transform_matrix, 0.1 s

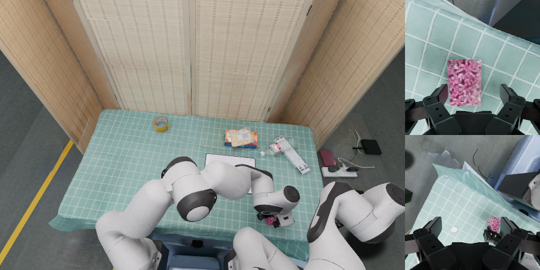R 159 -534 299, -2 2 -100, -50 87 3, 85. L 232 -352 35, -2 1 -100, -34 94 2, 77. Camera -82 -18 1208, 55 3 -84, 10 -100 2
right matrix: -0.867 -0.498 -0.021 0.159 -0.498 0.867 0.019 -0.534 0.009 0.027 -1.000 0.299; gripper: 0.085
left matrix: -0.939 -0.343 -0.018 0.232 -0.344 0.939 0.011 -0.352 0.013 0.016 -1.000 0.035; gripper: 0.077

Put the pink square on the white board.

right matrix: -0.867 -0.498 -0.021 0.159 -0.498 0.867 0.020 -0.534 0.009 0.028 -1.000 0.299
left matrix: -0.938 -0.345 -0.004 0.235 -0.345 0.938 0.000 -0.361 0.003 0.001 -1.000 0.029
